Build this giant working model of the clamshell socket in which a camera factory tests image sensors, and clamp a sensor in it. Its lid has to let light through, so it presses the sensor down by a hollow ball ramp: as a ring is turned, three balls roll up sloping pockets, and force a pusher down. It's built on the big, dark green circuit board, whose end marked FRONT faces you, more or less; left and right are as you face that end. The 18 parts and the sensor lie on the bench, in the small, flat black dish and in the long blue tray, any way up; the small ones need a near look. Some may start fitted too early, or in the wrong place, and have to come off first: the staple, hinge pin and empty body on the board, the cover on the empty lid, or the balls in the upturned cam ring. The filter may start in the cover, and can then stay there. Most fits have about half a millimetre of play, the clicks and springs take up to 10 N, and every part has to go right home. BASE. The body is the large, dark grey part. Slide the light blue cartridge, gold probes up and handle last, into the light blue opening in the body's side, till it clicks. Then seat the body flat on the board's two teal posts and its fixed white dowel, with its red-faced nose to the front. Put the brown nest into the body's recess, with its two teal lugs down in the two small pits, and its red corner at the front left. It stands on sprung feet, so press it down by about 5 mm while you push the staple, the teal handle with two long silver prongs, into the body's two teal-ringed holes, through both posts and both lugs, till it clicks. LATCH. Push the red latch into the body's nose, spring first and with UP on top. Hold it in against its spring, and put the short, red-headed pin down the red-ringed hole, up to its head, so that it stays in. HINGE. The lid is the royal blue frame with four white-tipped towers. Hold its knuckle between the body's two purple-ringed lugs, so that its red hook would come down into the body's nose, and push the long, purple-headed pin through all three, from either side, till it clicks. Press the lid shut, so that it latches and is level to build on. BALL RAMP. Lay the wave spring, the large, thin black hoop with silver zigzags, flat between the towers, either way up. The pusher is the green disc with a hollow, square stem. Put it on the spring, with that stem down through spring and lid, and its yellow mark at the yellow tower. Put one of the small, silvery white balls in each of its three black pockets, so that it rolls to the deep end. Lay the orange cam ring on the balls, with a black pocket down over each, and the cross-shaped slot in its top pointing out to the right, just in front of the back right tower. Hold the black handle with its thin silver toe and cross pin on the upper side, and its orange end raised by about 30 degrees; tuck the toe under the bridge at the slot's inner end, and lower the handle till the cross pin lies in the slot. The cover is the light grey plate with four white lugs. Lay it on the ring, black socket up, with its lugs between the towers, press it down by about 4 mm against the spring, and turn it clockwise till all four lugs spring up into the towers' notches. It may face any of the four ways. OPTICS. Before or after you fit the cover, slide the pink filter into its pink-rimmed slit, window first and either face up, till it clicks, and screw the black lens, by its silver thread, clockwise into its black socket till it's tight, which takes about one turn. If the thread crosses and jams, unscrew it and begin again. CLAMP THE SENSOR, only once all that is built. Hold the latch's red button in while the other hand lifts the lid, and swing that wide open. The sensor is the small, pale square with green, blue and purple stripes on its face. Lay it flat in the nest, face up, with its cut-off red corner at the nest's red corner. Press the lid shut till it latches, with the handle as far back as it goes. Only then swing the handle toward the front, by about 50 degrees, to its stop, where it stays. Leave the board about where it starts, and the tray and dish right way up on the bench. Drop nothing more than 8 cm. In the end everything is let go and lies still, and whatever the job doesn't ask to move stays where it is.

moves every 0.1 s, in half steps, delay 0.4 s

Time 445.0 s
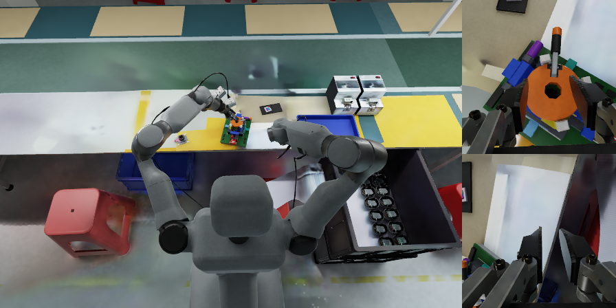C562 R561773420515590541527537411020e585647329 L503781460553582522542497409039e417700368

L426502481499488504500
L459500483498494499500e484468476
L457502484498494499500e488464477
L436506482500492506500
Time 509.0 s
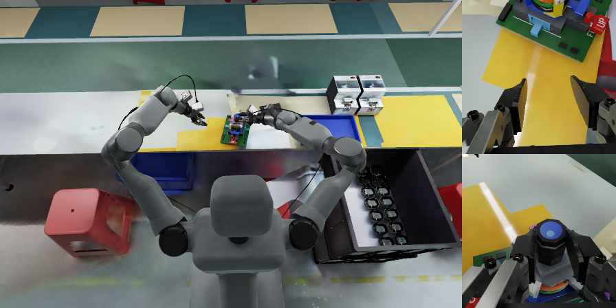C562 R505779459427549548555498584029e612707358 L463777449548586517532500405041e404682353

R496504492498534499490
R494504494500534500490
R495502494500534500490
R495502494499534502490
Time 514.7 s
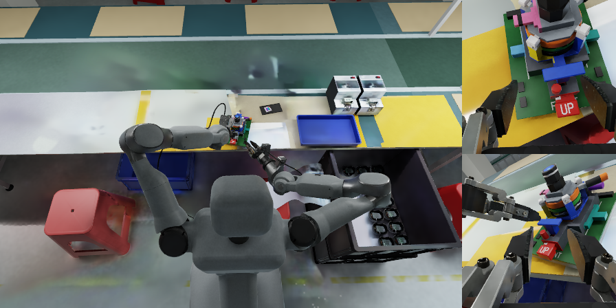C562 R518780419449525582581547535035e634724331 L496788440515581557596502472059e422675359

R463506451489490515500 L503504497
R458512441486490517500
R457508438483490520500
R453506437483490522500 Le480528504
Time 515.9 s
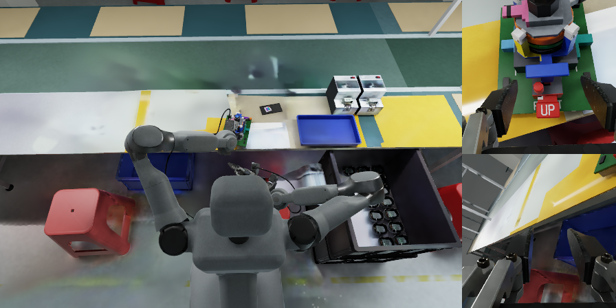C562 R495784389427522565550582528035e631729335 L501790437512579560598500480059e418687364

R477544541488492505500
R500540561497498495500
R510538568500502492500e475474538 Le489518503
R505520544e475470538 Le489520503
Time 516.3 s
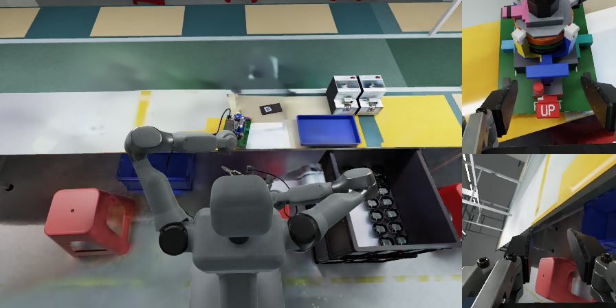C562 R486785385420518557534592519035e627732341 L501790438512579560598500480059e417689364

R512520542505500491500
R519528554504502489500
R525530569504506487500
R514516542502504492500
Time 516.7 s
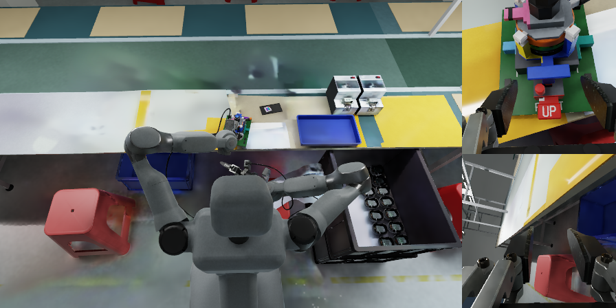C562 R485793395419522555535592515035e623732347 L501790438512579560598500480059e416690364

R516510543504502493500e489480515
R523516555505504489500e486478517
R530520564506506487500 Le493514502
R521514540502504492500 Le491514501
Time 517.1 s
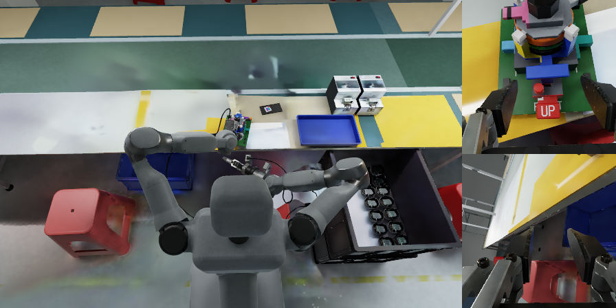C562 R489799406422527557543589516035e620728350 L501790438512579560598500480059e415692364

R517510533502502492500
R515508532502502492500
R517506533504502493500
R513506525504502495500
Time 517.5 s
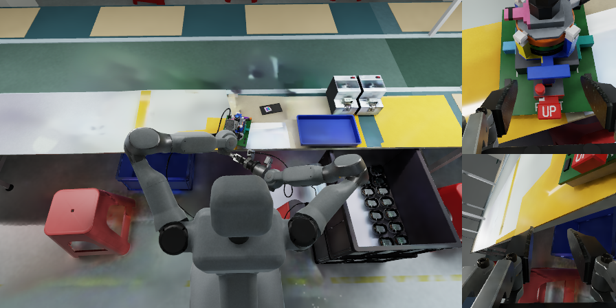C562 R493801416426530560549585518035e619725352 L501790438512579560598500480059e415693364

R510506520
R508504515501502496500
R508502515
R507502513503500497500
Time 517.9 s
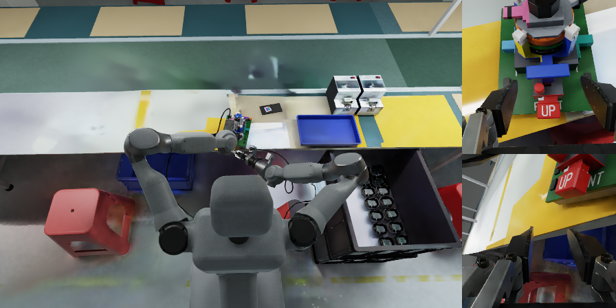C562 R496803422428532562553583518035e618724353 L501790438512579560598500480059e414693365

R506504514
R507502513501502496500 Le494512500
R504500508 Le493512502
hold
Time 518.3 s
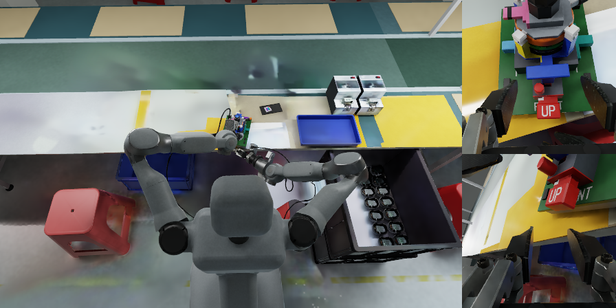C562 R498804424429533563555582518035e618724353 L501790438512579560598500480059e414694365

hold
hold
hold
R500500506499500502465 L503514511
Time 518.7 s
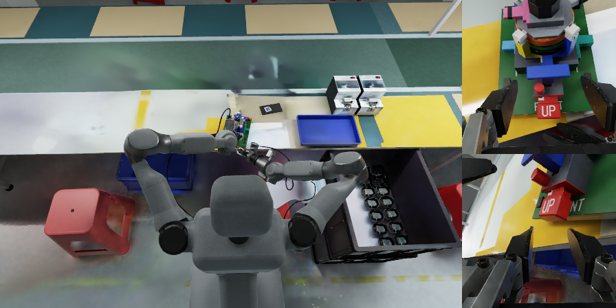C562 R499804426431534563556580518035e618723354 L501790438512579560598500480059e414695365

R502500513497500501465 L504528522
R503500511500500500477 L504536526496500501500
R500496506 L503532524
L502520520
R501498509 L500512506
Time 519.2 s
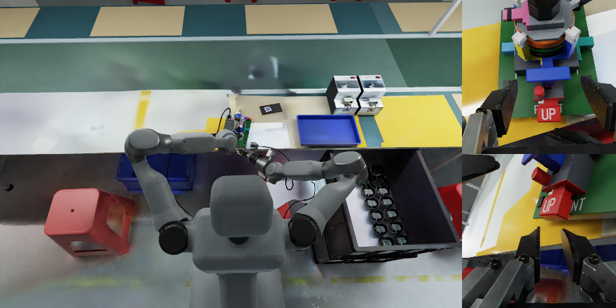C562 R499804426430534563556581518013e618723354 L502791439512579560598500480059e414696365

R503498518 L500506500
R502498513
R505498512
R506496514
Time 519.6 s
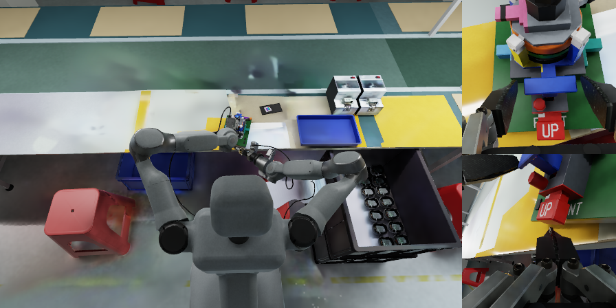C562 R499804428431534563556581518000e617723354 L502796443512580559598500480059e417699367

R509496518
R512494521
R516492524
R519492527
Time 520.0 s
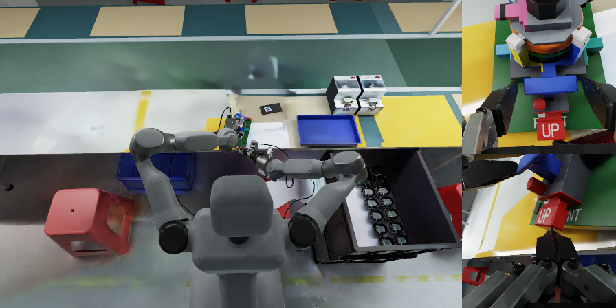C562 R499805429430534563556581518000e617723354 L502796443512580559598500480059e417699367

R519492527
R519492525
R518492524
R518492524
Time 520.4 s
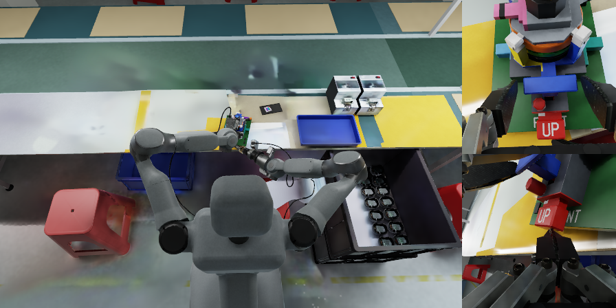C562 R499805429429535561555581518000e617723354 L502796443512580559598500480059e417699368

R518492524
R518492524
R518492524
R518492524
R518492524 L500500500500502500482
R518492524 L500500500500502500482
R518492524 L497498501500500500487
R518492524 L497498501500500500492
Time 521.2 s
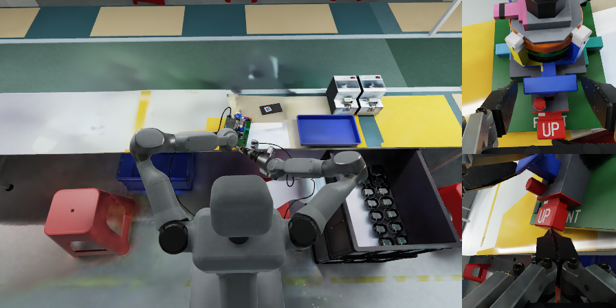C562 R499805429429535561555581518000e617723354 L502796443512580559598500480059e417699368

R518492524 L497498501500500500492
R518492524 L499498502500500500492
R518492524
R518492524
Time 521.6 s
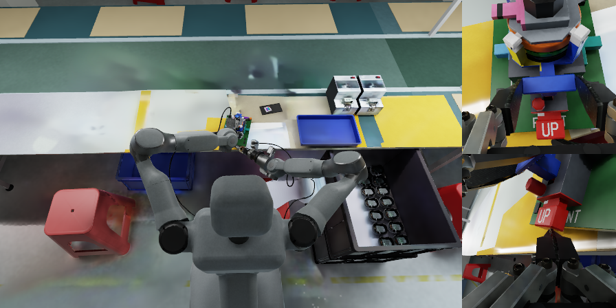C562 R499805429429535561555581518000e617723354 L502796443513580558598500479050e417699368

R518492524
R518492524
R518492524
R518492524
R518492524
R518492524
R521490527
R523490532
R524490531
R516492522
R516492522
R516492522
R516492522
R516492522
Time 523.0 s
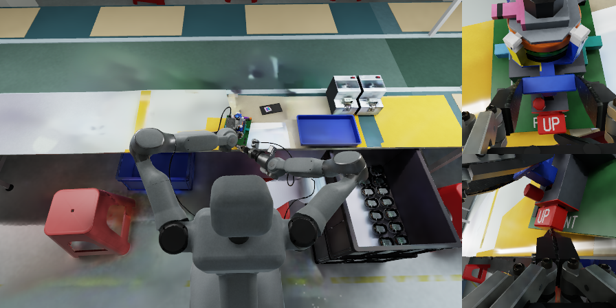C562 R500804430429535561555581518000e618723354 L502796443513580558598500479050e417699367

R516492522
R516492522
R516492522 L500494500
R516492522 L499488502
R516492522 L501484503
R516492522 L501482503502498501490
R516492522 L501486503
R516492522 L501486503
R516492522 L501486503
R516492522 L503482505
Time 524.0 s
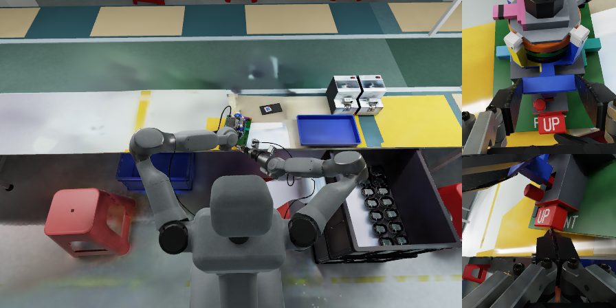C562 R500804430429535561555581518000e618723354 L502795443512580558598500479050e417698367

R516492522 L503482505
R516492522 L503486505
R516492522 L501492503
R516492522 L501494503
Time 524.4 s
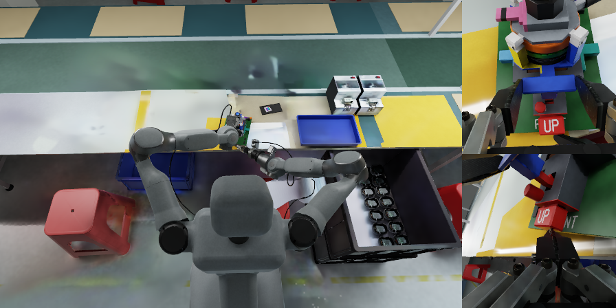C562 R500804430429535561555581518000e618723354 L502792444511580559598501480050e417697367

R516492522 L502496501
R516492522 L502496501
R516492522 L502496501
R516492522
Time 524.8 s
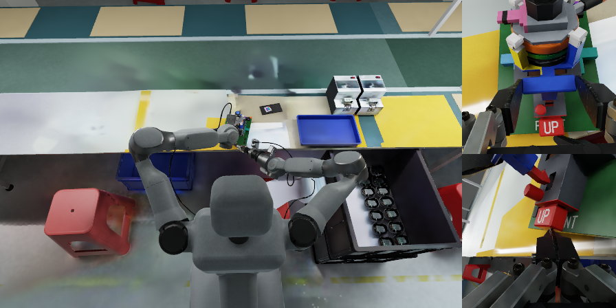C562 R500804430429535561555581518000e618723354 L503790444511580559598501480050e417696367

R516492522
R516492522
R516492522
R505494497 L503476509
R492496472501504503500 L506452521
R511490457 L508440534
R536484453 L509442538
R533488475 L509448545
R507496490 L511452552e512506508
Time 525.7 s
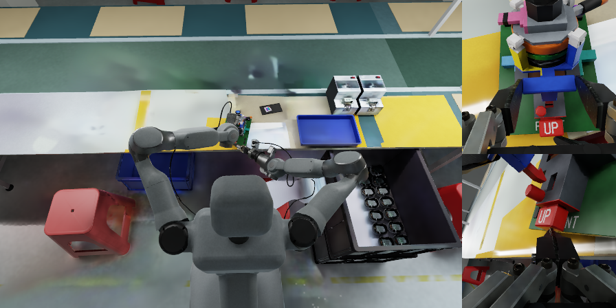C562 R500804430430534563556581518000e618723353 L503788445511580558598501480050e417695366

R497500495 L512458556e517512512
L512468556
L511476558
L512482561
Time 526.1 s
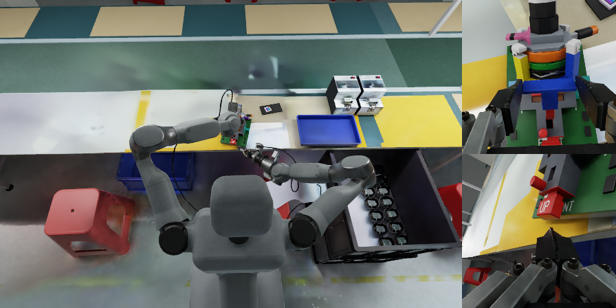C562 R505802423430534563555582518000e623721348 L505777453511580559598501480050e420691366

L507492538
L504498533
L507500538
L506502540
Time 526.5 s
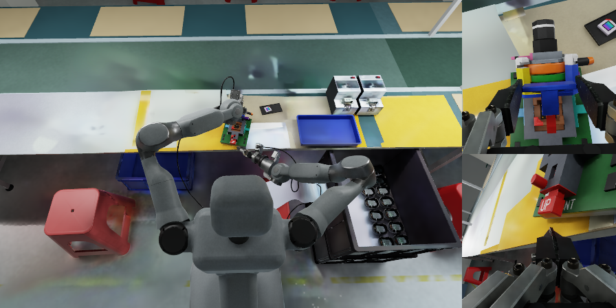C562 R505802423430534563555582518000e623721348 L507770464512580559598501480050e425692369

L504504522
L503506518
L505508518
L503508518
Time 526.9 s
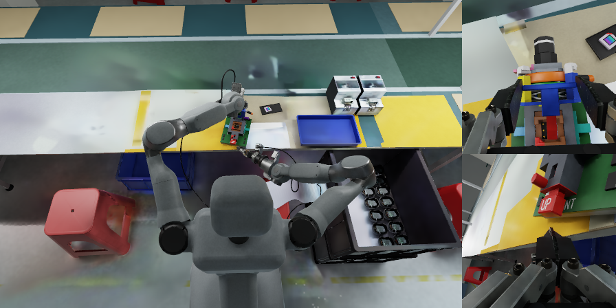C562 R505802423430534563555582518000e623721348 L509768472512580559598501480050e430693370

L503508516
L502508515
L502508513
L502508513
